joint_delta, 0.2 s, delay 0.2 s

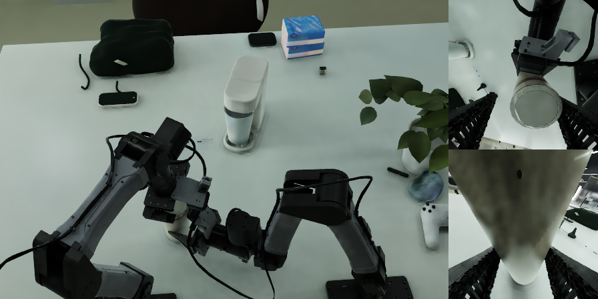R joints 73 119 37 76 13 -11, 180 165 91, 50 86 -9, 85 -48 22, 64. L joints -34 61 69 -81 0 74, 164 170 204, 24 -16 -96, -91 31 -28, 94. Camera -509 113 1123, 66 -6 -75, -8 -100 0

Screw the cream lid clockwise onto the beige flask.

R491503501497575462459 L499511535483499492501
